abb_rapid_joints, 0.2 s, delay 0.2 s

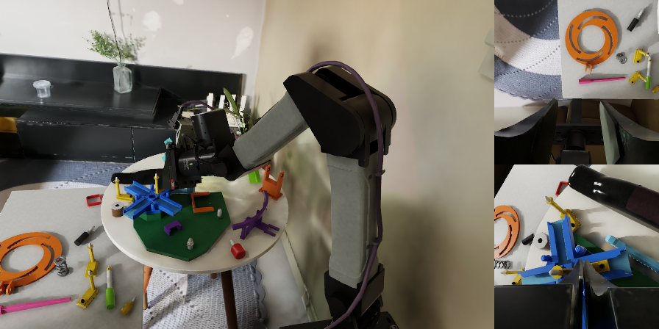R joints 31 107 53 25 -15 15, 385 -16 71, 59 66 -47, 56 -75 -35, 1. L joints -3 78 84 -72 -1 -2, 269 300 236, 42 0 -91, -1 -100 0, 47. Camera -269 -20 560, 80 -24 -55, -21 -97 11
T_ROB_R: MoveAbsJ [31.1,107.4,53.4,24.8,-14.9,15.0], vmax, fine, tool0;
T_ROB_R: g_MoveTo 1.1;
T_ROB_L: MoveAbsJ [-2.5,77.7,84.3,-72.1,-1.1,-1.6], vmax, fine, tool0;
T_ROB_L: g_MoveTo 47.0;

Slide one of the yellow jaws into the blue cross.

T_ROB_R: MoveAbsJ [28.2,100.1,59.6,9.6,-17.0,13.6], vmax, fine, tool0;
T_ROB_R: g_MoveTo 2.0;
T_ROB_L: MoveAbsJ [-13.7,73.8,68.1,-49.2,-5.8,-6.0], vmax, fine, tool0;
T_ROB_L: g_MoveTo 47.9;
